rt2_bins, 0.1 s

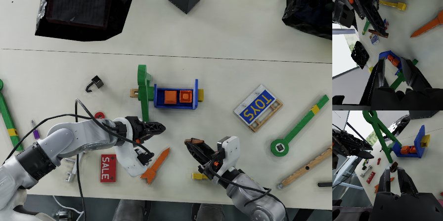R 251 -32 92, 63 72 -29, 51 -67 -54, 13. L 263 52 127, 23 -66 -72, -27 67 -70, 31. Camera 145 19 834, 24 2 -97, 10 -100 0

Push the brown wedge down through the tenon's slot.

0 130 125 133 141 113 126 255 125 123 128 110 138 131 161
